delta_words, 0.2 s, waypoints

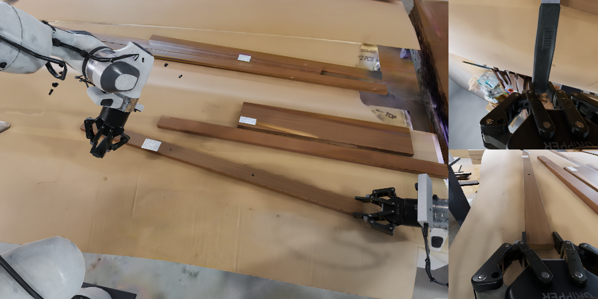R 385 789 346, -84 44 31, 35 0 94, 49. L -393 721 502, -51 73 -46, 86 45 -24, 27. Camera 812, -1 82 58, 100 1 0

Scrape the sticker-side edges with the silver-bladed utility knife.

R tipaway 0 close 40 L left 26 away 12 tipnear 2 ccw 1 tipleft 2 close 27
